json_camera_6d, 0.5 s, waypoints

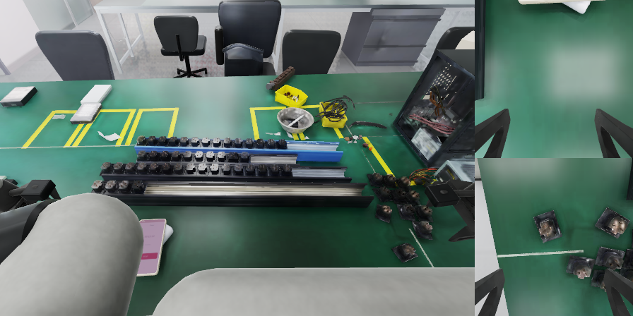R 491 149 560, -18 68 71, 0 -72 69, 89. L -452 151 575, 45 62 64, 1 71 -70, 76. Base. Camera 670, 0 -70 -72
{"right": {"position": [0.491, 0.149, 0.560], "rotation": [-0.983, -0.126, -0.132, 0.000, -0.723, 0.691], "gripper": 0.089}, "left": {"position": [-0.452, 0.151, 0.575], "rotation": [0.893, -0.320, -0.316, 0.009, 0.715, -0.700], "gripper": 0.076}, "base": [0.000, 0.000, 0.000]}

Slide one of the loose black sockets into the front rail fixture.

{"right": {"position": [0.491, 0.149, 0.560], "rotation": [-0.983, -0.126, -0.132, 0.000, -0.723, 0.690], "gripper": 0.089}, "left": {"position": [-0.452, 0.151, 0.575], "rotation": [0.893, -0.320, -0.316, 0.009, 0.714, -0.700], "gripper": 0.076}, "base": [0.025, 0.003, -0.001]}
